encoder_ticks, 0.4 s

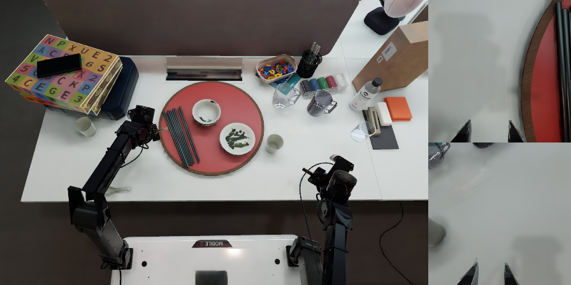R joints -20 47 34 -28 -4 16, 263 -384 152, 71 -20 -67, -46 -85 -24, 18. L joints -14 105 83 -45 -12 -28, 426 235 108, 40 11 -91, 30 -95 2, 25. Camera 3 1 1024, 39 -2 -92, -2 -100 1
1820,2579,2439,1730,2007,2234,18,1893,3238,2993,1541,1911,1726,25

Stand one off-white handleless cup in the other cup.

1820,2579,2439,1730,2007,2234,18,2008,3131,2796,1792,1962,1895,51
